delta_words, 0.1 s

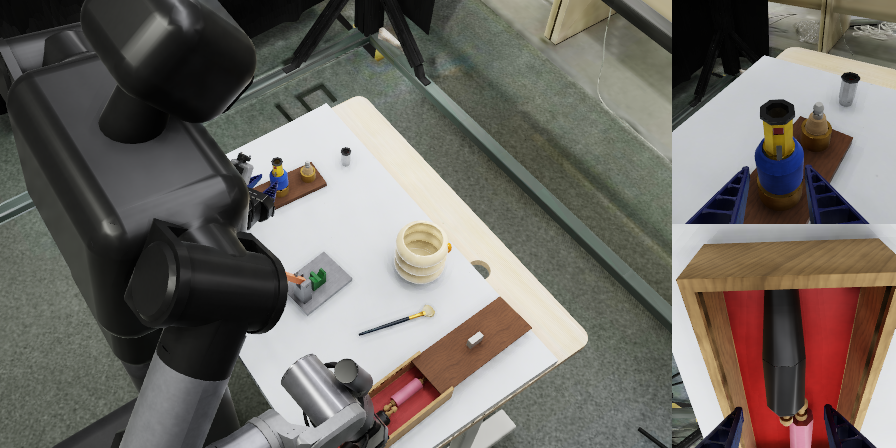R 59 1305 471, 22 96 18, -62 0 79, 48. L -143 1273 979, 43 29 86, 90 0 -44, 36. Camera 1369, 0 83 56, 100 0 0

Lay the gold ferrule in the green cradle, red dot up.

R right 0 tipaway 0 close 1 L down 2 away 1 tipaway 1 open 1
